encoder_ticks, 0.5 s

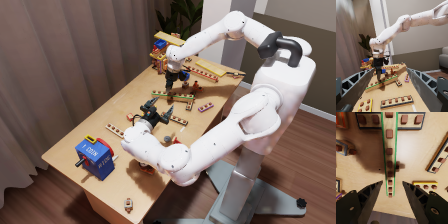R joints 8 -72 -45 -63 -41 -44 16, 554 -125 79, 18 7 -98, -33 94 1, 49. L joints 43 -36 -16 -72 -73 -36 -69, 423 102 220, 4 -100 7, -98 -6 -17, 77. Camera -79 816 1036, 39 -58 -71, -83 -56 0
2136,1224,1533,1335,1586,1545,2233,49,2535,1640,1864,1233,1215,1639,1261,77

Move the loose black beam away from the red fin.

2106,1208,1528,1381,1564,1543,2207,50,2535,1640,1864,1233,1215,1639,1261,77
